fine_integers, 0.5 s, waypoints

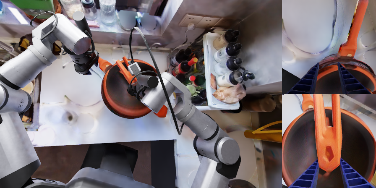R 445 56 202, 25 28 -93, 76 -65 1, 44. L 445 278 176, -4 -11 -99, 96 -26 -1, 46. Camera 272 107 910, 19 -13 -97, 32 -93 18
44509,5594,20205,-26676,-12407,-5218,4430,44481,27764,17619,24424,18667,-1454,4573

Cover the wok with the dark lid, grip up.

44295,5485,19409,-26689,-12402,-5071,611,44483,27768,17622,24427,18665,-1457,4522
